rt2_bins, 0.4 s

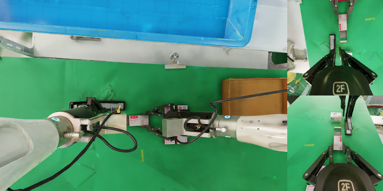R 372 -73 17, -1 76 -65, 100 1 1, 36. L 403 62 65, 1 -23 -97, -100 2 -2, 15. Camera 467 -11 679, -1 -9 -100, -2 -100 9

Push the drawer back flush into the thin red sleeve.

0 128 128 128 128 128 128 165 112 126 123 124 130 132 216
